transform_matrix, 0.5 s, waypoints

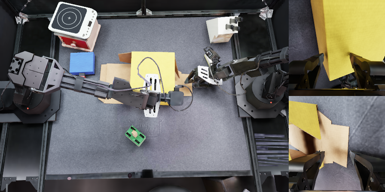R 61 -191 28, 2 62 -78, -5 -78 -62, 53. L -5 -32 125, 38 -23 -90, 92 -4 39, 54. Camera -285 9 1010, 29 0 -96, -2 -100 -1
right matrix: 0.999 -0.050 0.019 0.061 -0.051 -0.783 0.620 -0.191 -0.017 -0.620 -0.785 0.028; gripper: 0.053
left matrix: 0.123 0.918 0.377 -0.005 0.973 -0.037 -0.228 -0.032 -0.196 0.394 -0.898 0.125; gripper: 0.054

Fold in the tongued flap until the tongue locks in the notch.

right matrix: 0.999 -0.031 0.018 0.062 -0.035 -0.790 0.612 -0.174 -0.005 -0.612 -0.791 0.038; gripper: 0.054
left matrix: 0.129 0.923 0.362 -0.013 0.978 -0.058 -0.200 -0.030 -0.163 0.380 -0.911 0.103
